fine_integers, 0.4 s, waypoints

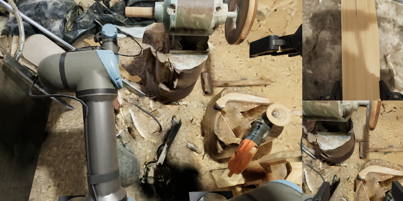R 373 -301 614, 49 0 -87, 1 -100 1, 88. L 854 228 15, 26 22 -94, 64 -77 0, 59. Camera 94 -13 947, 44 -2 -90, -3 -100 1
37301,-30097,61406,30338,122,7948,8758,85383,22790,1535,-28093,-10122,-4890,5854

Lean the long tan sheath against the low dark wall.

37303,-30101,61409,30336,121,7949,8760,85342,22747,1454,-28092,-10122,-4897,905
